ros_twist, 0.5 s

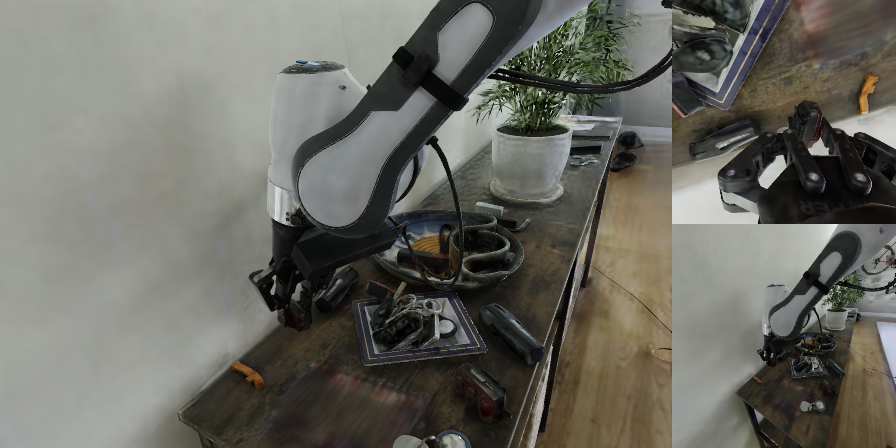R 746 47 46, 19 2 -98, 30 95 8, 34. Camera 379 434 431, 53 -73 -42, -83 -56 -7

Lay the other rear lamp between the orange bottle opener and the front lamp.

twist: {linear: {x: -0.001, y: 0.001, z: -0.029}, angular: {x: 0.00, y: 0.00, z: 0.00}}
gripper: {position: 0.000}
